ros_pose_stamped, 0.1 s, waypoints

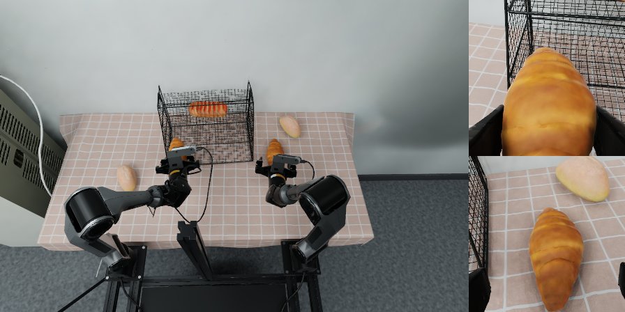R 332 -233 79, 85 -12 -52, -15 -99 -1, 99. L 327 125 142, 86 12 -50, 14 -99 1, 63. Camera -172 -42 1003, 50 -3 -87, -3 -100 2
right_pose: {position: {x: 0.3319, y: -0.2328, z: 0.0793}, orientation: {x: 0.868, y: -0.066, z: 0.490, w: 0.034}}
right_gripper: {position: 0.0990}
left_pose: {position: {x: 0.3266, y: 0.1253, z: 0.1418}, orientation: {x: -0.864, y: -0.064, z: -0.499, w: 0.030}}
left_gripper: {position: 0.0631}

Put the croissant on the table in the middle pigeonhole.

right_pose: {position: {x: 0.3306, y: -0.2328, z: 0.0790}, orientation: {x: 0.871, y: -0.063, z: 0.486, w: 0.030}}
right_gripper: {position: 0.0994}
left_pose: {position: {x: 0.3316, y: 0.1050, z: 0.1351}, orientation: {x: -0.861, y: -0.070, z: -0.502, w: 0.037}}
left_gripper: {position: 0.0220}
